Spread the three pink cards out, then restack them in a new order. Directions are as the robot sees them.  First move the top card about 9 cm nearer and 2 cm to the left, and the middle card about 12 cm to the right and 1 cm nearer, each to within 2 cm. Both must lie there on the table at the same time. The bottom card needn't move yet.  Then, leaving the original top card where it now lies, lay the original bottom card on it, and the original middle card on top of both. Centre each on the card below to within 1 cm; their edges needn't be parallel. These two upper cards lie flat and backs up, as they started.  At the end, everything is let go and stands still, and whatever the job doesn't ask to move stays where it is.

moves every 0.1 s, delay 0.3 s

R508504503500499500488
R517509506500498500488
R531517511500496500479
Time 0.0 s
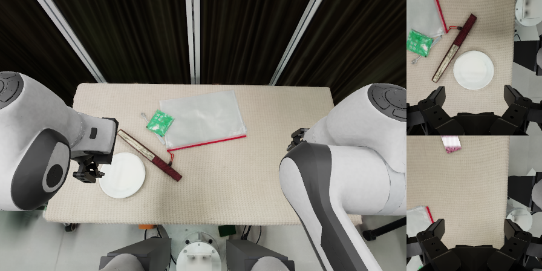C568 R562645286498600497498497400083e561558169 L437641290499600502497502400085e435559170

R543525515500495500487
R552535519500493500476
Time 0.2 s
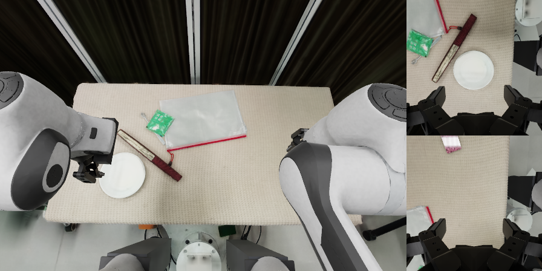C568 R563645286498600498498498400073e561558170 L437641290499600502497502400085e435559170

R557543521500491499485
R560551522499490499476
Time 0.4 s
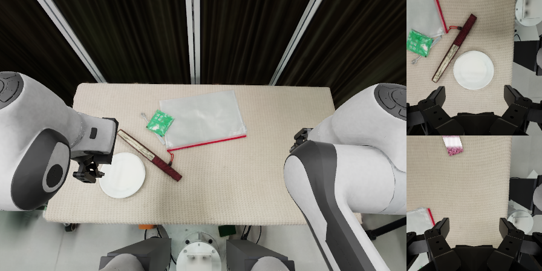C568 R567646288498600498500498400063e561557172 L437641290499600502497502400085e435559170

R562557522499489499482
R561563521499488499479
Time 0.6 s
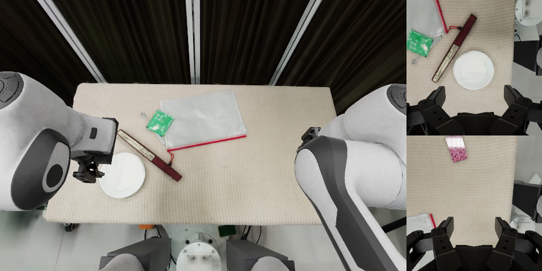C568 R575651291498600499503499400054e562556176 L437641290499600502497502400085e435559170

R561567522499488499488
R557571521499488499476
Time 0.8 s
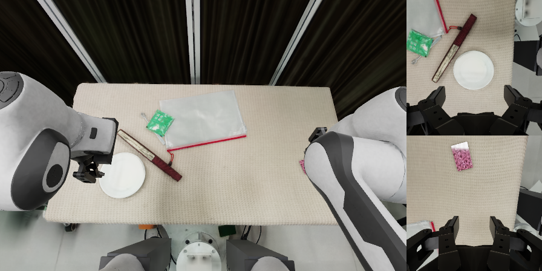C568 R584658294498600500508500400037e563553184 L437641290499600502497502400085e435559170

R554574521498488498485
R547575519498489498476
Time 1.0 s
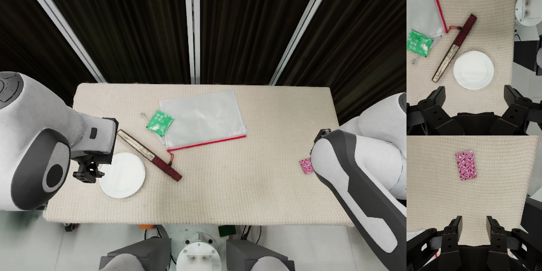C568 R594669297498600501514501401026e566551195 L437641290499600502497502400085e435559170

R541575519498491499482
R533572516498493499490
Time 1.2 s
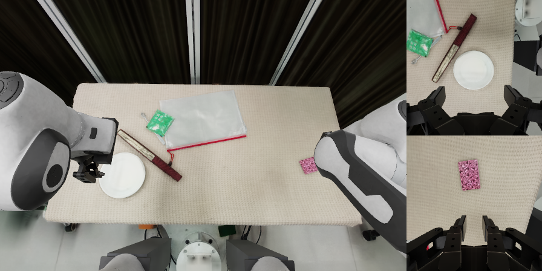C568 R602678299499600501520501402014e568551206 L437641290499600502497502400085e435559170

R529568514499495499500
R523558511499496499500
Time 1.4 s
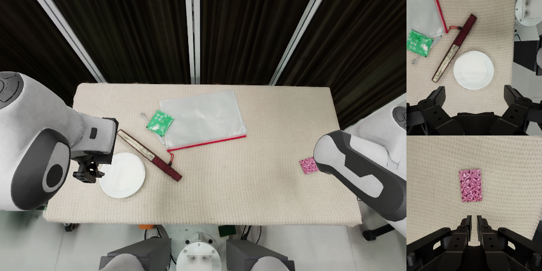C568 R605686301499600501523501403001e569552215 L437641290499600502497502400085e435559170

R519550509499497499500
R513534507
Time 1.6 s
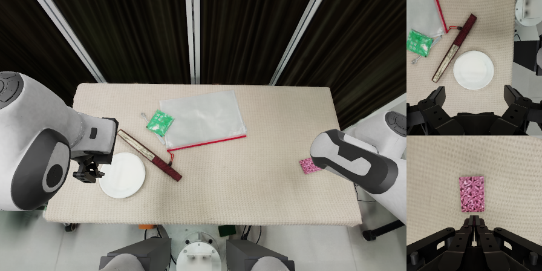C568 R610697303499600501526501403001e570555228 L437641290499600502497502400085e435559170

R508521507
R504511506
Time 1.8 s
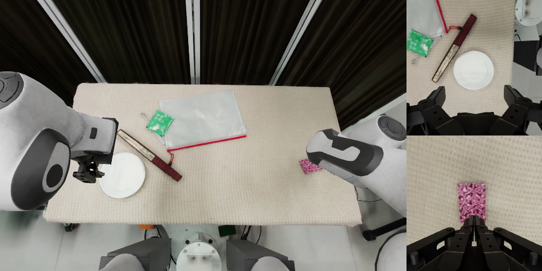C568 R612703303499600500527500404001e571557234 L437641290499600502497502400085e435559170

R503506505
R502504504
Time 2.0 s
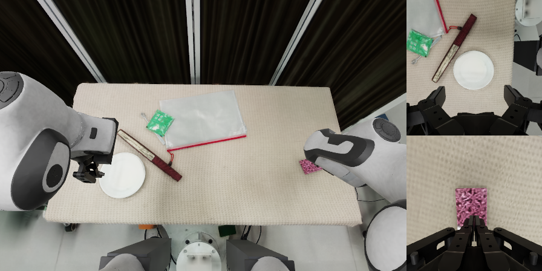C568 R613706304500600499527499404001e571559238 L437641290499600502497502400085e435559170

R502505502
R502505501
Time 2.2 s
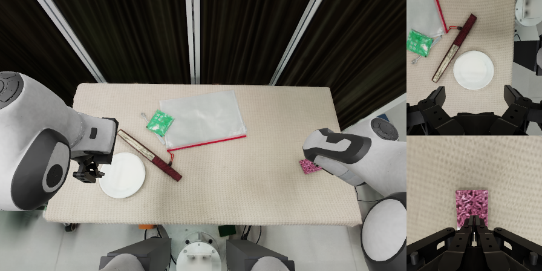C568 R613707304500600499528499404001e572559239 L437641290499600502497502400085e435559170

R502505501
R501503501
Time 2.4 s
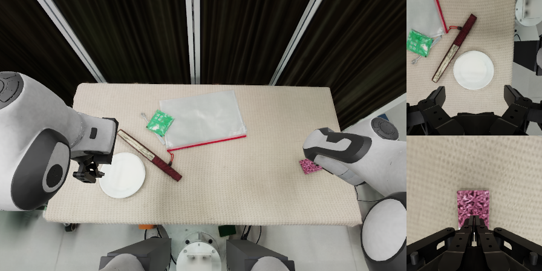C568 R613707305500600500528500404001e572559239 L437641290499600502497502400085e435559170

hold
hold
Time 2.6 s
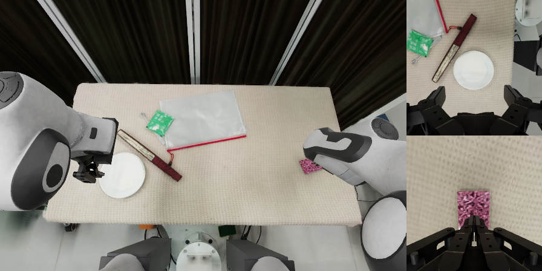C568 R613707305500600500528500404001e572560240 L437641290499600502497502400085e435559170

hold
hold
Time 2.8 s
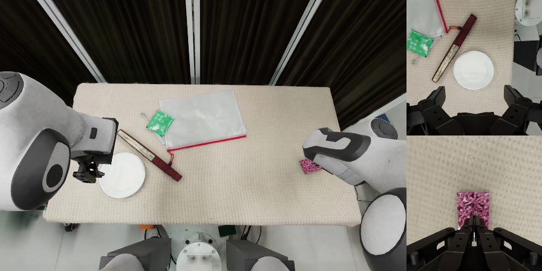C568 R614708305500600500528500404001e572560241 L437641290499600502497502400085e435559170

hold
hold
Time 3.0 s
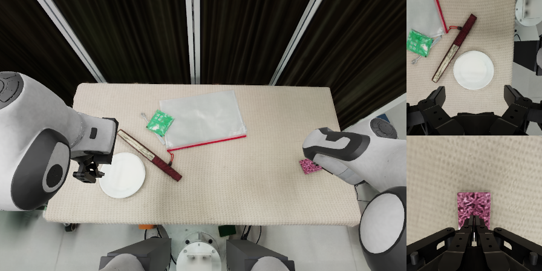C568 R614708305500600500528500404001e572560241 L437641290499600502497502400085e435559170

R500502499
R501505500
R501507500
R501510500
R501511500
R502512501500499500499
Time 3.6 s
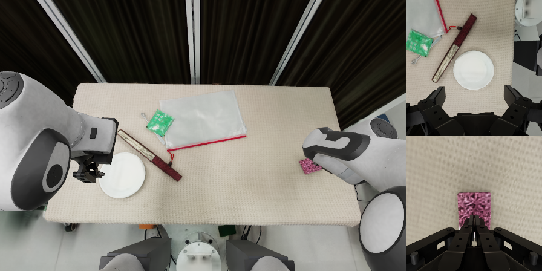C568 R614708305499600500528500404001e572560241 L437641290499600502497502400085e435559170

R502511501
R502509501
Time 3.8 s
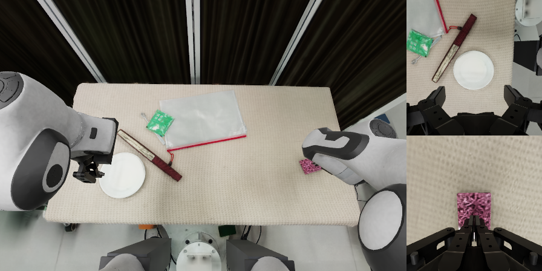C568 R614710305499600500528500404001e572561242 L437641290499600502497502400085e435559170

R502508501
R501507501
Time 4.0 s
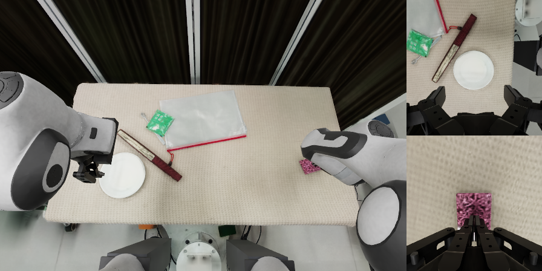C568 R614712305499600500528500404001e573562243 L437641290499600502497502400085e435559170

R501507501
R501507501
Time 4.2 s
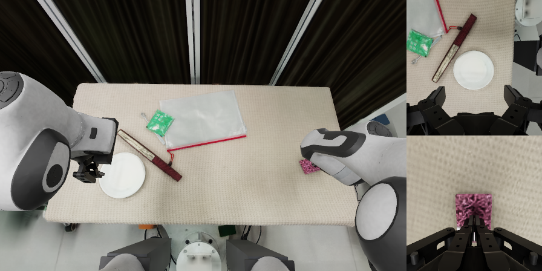C568 R614712305499600500528500404001e573562244 L437641290499600502497502400085e435559170

R501507501
R501507501
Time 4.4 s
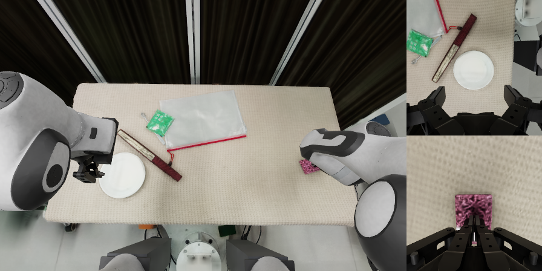C568 R614713305499600500528500404001e573563245 L437641290499600502497502400085e435559170

R501507501
R501507501
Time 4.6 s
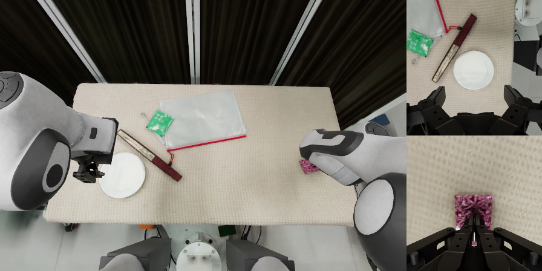C568 R614714305499600500528500404001e573563246 L437641290499600502497502400085e435559170

R500500500
hold
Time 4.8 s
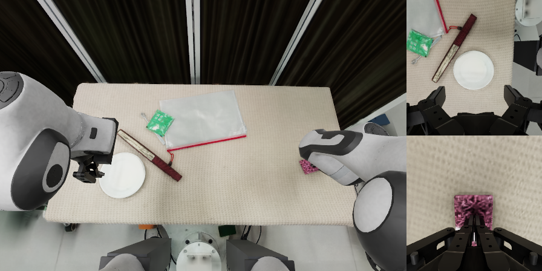C568 R614715305499600500528501404001e574563246 L437641290499600502497502400085e435559170

hold
hold
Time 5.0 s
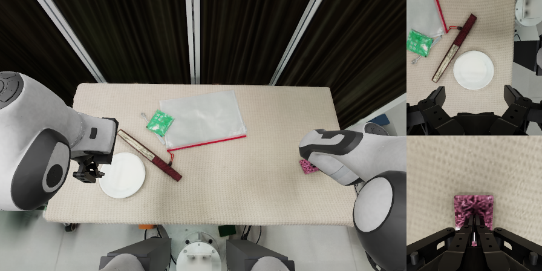C568 R614715305499600501528501404001e574563246 L437641290499600502497502400085e435559170

hold
R500501500
R499502495
R498504490
R495505480
R493506470
R490508459
R487509449
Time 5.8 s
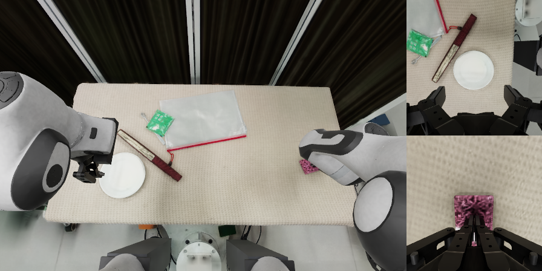C568 R614715305499600501528501404001e574563246 L437641290499600502497502400085e435559170

R485509444
R483509444497500501499
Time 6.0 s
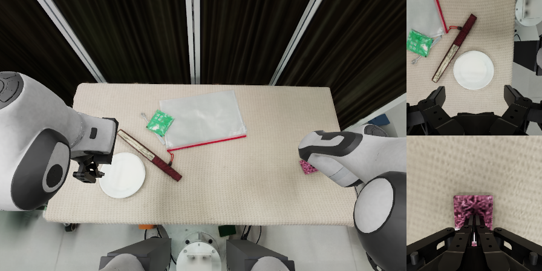C568 R614715303501600502529502404001e574563245 L437641290499600502497502400085e435559170

R483509450497500502499
R483509456497500502499
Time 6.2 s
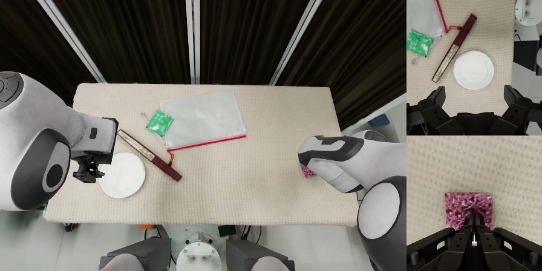C568 R614715298501600502529502404001e574561243 L437641290499600502497502400085e435559170

R486506462
R487504466
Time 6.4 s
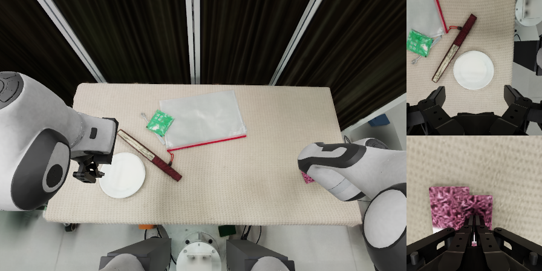C568 R613715293501600502529501404001e574560241 L437641290499600502497502400085e435559170

R487505469
R488505472
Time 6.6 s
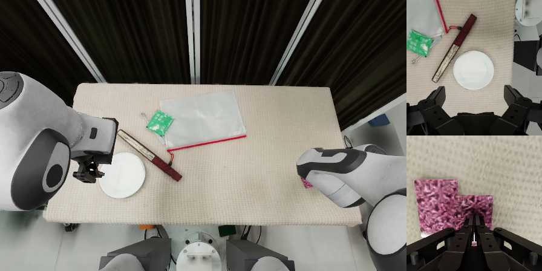C568 R612716289501600501529501404001e574560239 L437641290499600502497502400085e435559170

R489505473
R490505473
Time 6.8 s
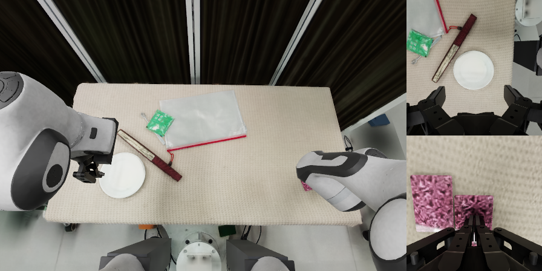C568 R611716287501600501529501404001e574559238 L437641290499600502497502400085e435559170

R490505473
R490505475
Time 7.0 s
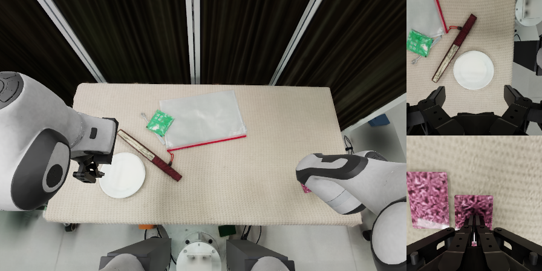C568 R611716285501600501529501404001e574559237 L437641290499600502497502400085e435559170

R491505478
R491506481
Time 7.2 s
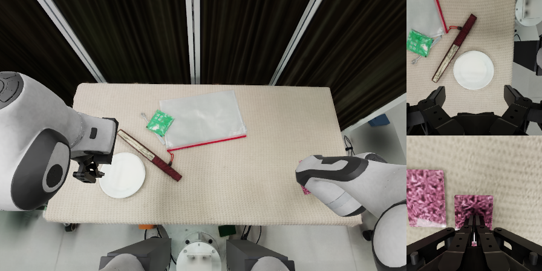C568 R610716284501600501529501404001e574558237 L437641290499600502497502400085e435559170

R492506482
R492506483
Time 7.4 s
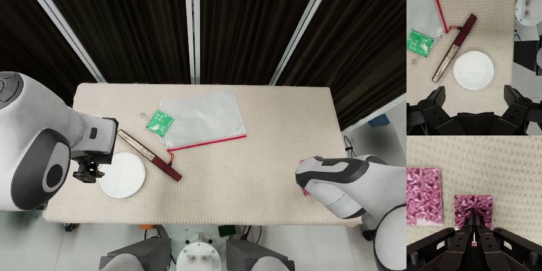C568 R610716283501600501529501404001e574558236 L437641290499600502497502400085e435559170

R500500500500500500499
hold
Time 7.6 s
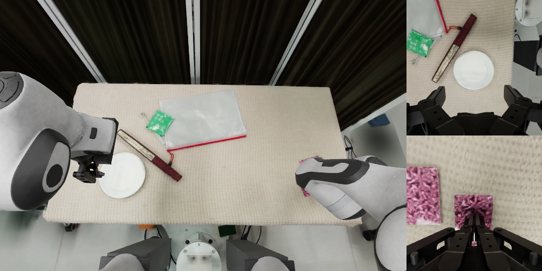C568 R610716283501600501529501404001e574558236 L437641290499600502497502400085e435559170

hold
hold
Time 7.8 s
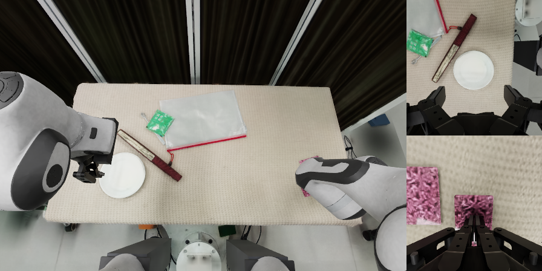C568 R610716283501600501529501404001e574558236 L437641290499600502497502400085e435559170

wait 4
R500496499
R500491499
R500488499
R499485499
R497481507
R496479513
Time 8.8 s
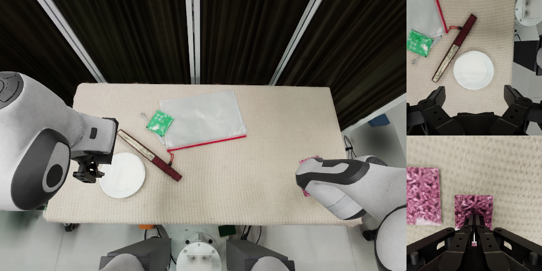C568 R611715283502600501530501405001e574558235 L437641290499600502497502400085e435559170

R498481527499503502499
R501485539499503502499
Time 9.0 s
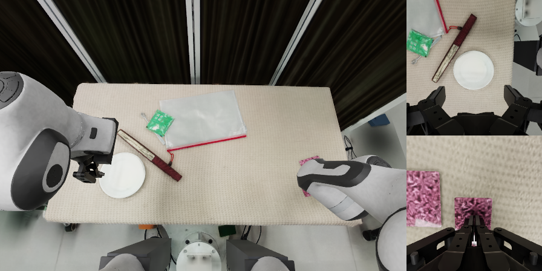C568 R612713284502600501531501405001e573557234 L437641290499600502497502400085e435559170

R504492547498503502499
R506500551498503502499
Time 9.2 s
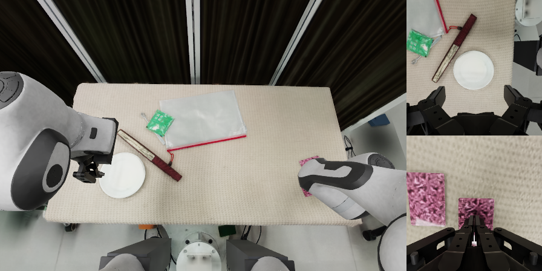C568 R612712286502600502530501405001e573557233 L437641290499600502497502400085e435559170

R505509544497503502499
R504515536497503502499
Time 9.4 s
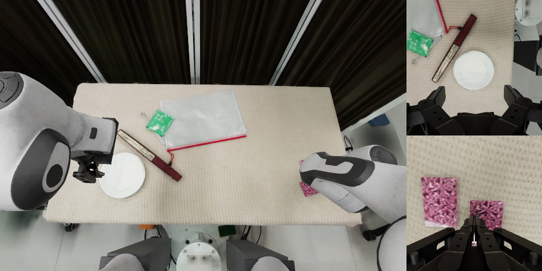C568 R613709294501600502530502405001e573557235 L437641290499600502497502400085e435559170

R501517522497503502499
R500516512497503502499
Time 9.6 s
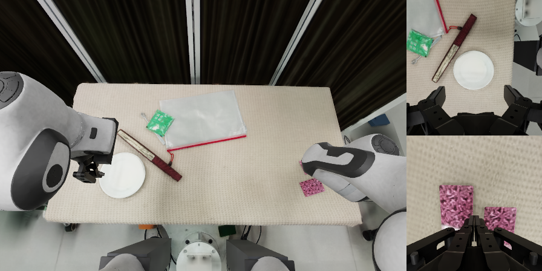C568 R614709301501600502530502405001e573559238 L437641290499600502497502400085e435559170

R499510506498503502499
R499505503499503502499
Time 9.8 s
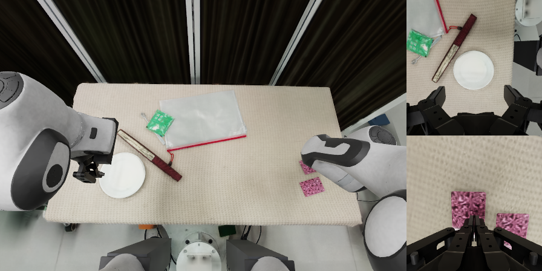C568 R614711304501600502530501405001e573561241 L437641290499600502497502400085e435559170

R499500503499503502499
R498499503500503502499
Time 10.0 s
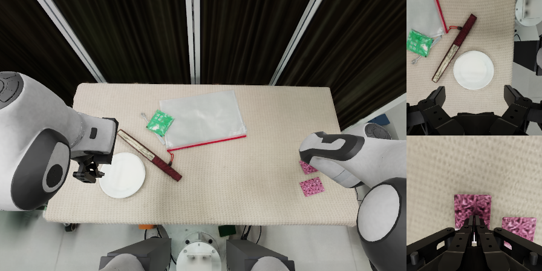C568 R614714304501600500530500405001e573562245 L437641290499600502497502400085e435559170

R498498503500503502499
R498498502499503502499
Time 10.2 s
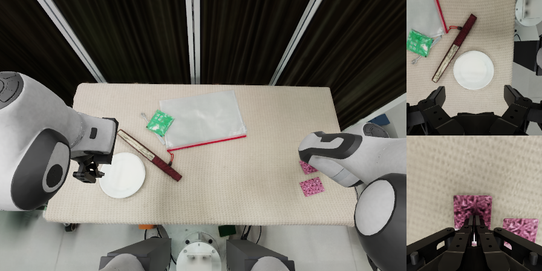C568 R614714304501600500530500404001e573563245 L437641290499600502497502400085e435559170

R498499502
R499499501
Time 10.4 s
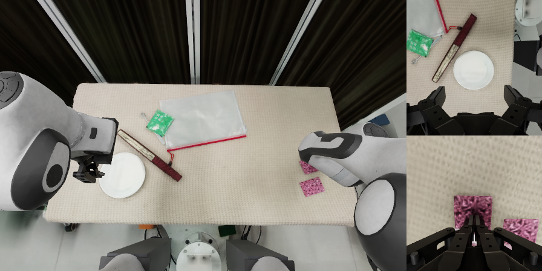C568 R614714305501600500529500404001e573563245 L437641290499600502497502400085e435559170

hold
hold
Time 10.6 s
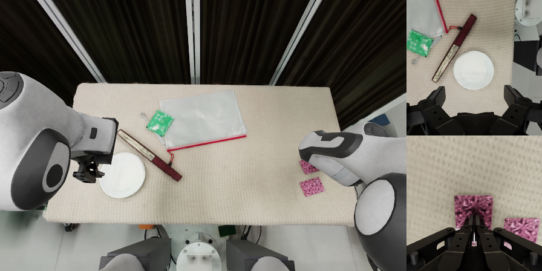C568 R614713305500600500528500404001e573563245 L437641290499600502497502400085e435559170

hold
hold
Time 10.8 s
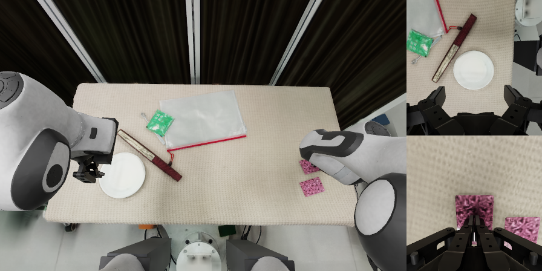C568 R614713305500600499527500404001e574563245 L437641290499600502497502400085e435559170

hold
R500502500
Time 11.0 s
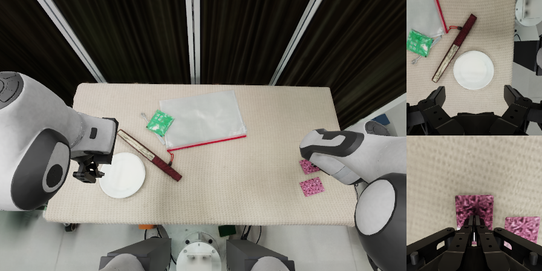C568 R614713305499600499527499404001e574563245 L437641290499600502497502400085e435559170

R500506500
R500507500
R501508500
R502507501
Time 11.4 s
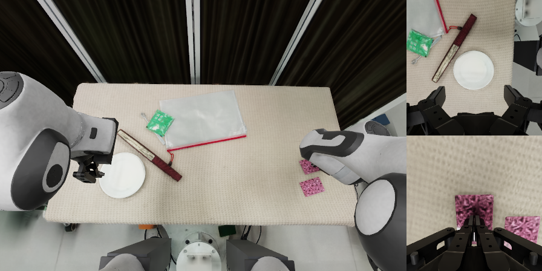C568 R614714305499600499527499404001e574563245 L437641290499600502497502400085e435559170

R502507502
R503507502
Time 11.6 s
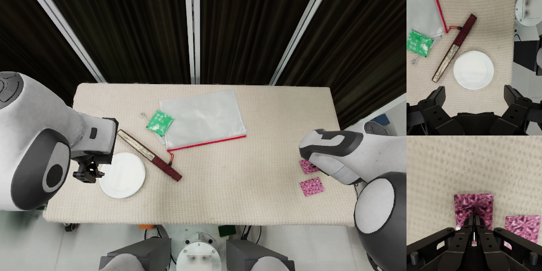C568 R613715305499600498526499404001e574563246 L437641290499600502497502400085e435559170

R503508502
R503508501
